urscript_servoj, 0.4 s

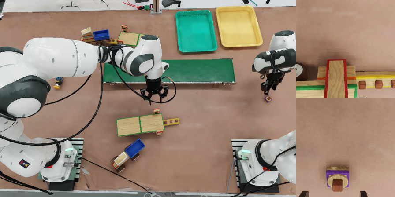R joints 45 15 -51 -144 -9 130 -31, 334 -641 70, -43 -26 -87, 52 -85 0, 54. L joints -32 28 -25 -106 -17 118 -54, 249 4 138, -49 -6 -87, 16 -99 -2, 53. Camera -22 4 1024, 31 4 -95, 1 -100 -4
servoj([0.7767, 0.2652, -0.8974, -2.5178, -0.1643, 2.2692, -0.5497]) # right
rq_move(100) # right
servoj([-0.5499, 0.4953, -0.4361, -1.8558, -0.3015, 2.0512, -0.9507]) # left
rq_move(103) # left

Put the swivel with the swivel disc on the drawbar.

servoj([0.7534, 0.3287, -0.8813, -2.5465, -0.1158, 2.3473, -0.5892]) # right
servoj([-0.5511, 0.4988, -0.4358, -1.8529, -0.2987, 2.0511, -0.9527]) # left
rq_move(102) # left
